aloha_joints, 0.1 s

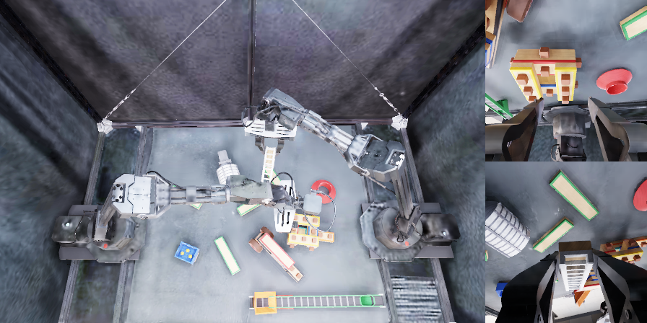R joints -34 32 -37 11 105 70, 222 -57 185, -26 -6 -96, -19 -98 11, 31. L joints 5 31 -20 -8 49 16, 31 -132 130, -6 -49 -87, 99 -13 1, 56. Camera -188 18 1056, 40 2 -92, 0 -100 -2
[0.092, 0.545, -0.342, -0.137, 0.858, 0.273, 0.94, -0.598, 0.553, -0.638, 0.199, 1.835, 1.228, 0.51]

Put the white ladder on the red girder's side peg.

[0.088, 0.614, -0.391, -0.139, 0.828, 0.275, 0.94, -0.598, 0.553, -0.638, 0.199, 1.835, 1.228, 0.00]
